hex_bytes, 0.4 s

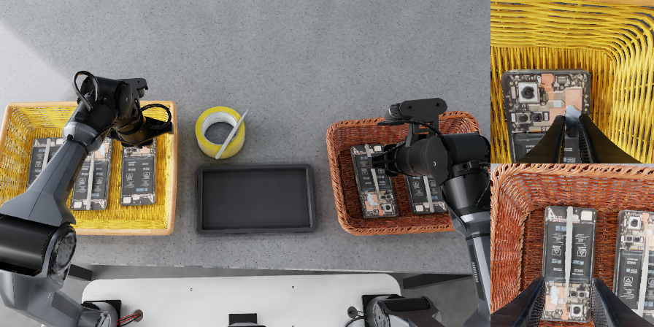R 286 712 280, -2 94 35, 99 -1 10, 33. L -205 802 352, 1 100 9, 100 -2 6, 11. Camera 861, 1 94 35, 100 -1 0

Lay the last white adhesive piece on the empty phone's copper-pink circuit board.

8037FC7FE7FF7FF7F3A7580E7F586C83A7817E4F26
